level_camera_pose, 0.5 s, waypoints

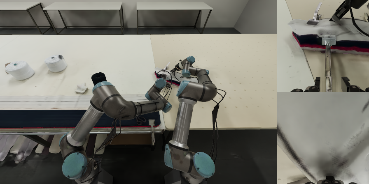R 381 880 1082, -37 82 44, -76 0 -65, 0. L 241 822 814, 26 71 65, 93 0 -37, 39. Camera 940, 0 75 66, 100 0 0
R595720521463582544424500435000 L560706453526571565593500463039

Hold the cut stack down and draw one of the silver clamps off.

R595721520463583543424500435000 L564718465528571564592500460040
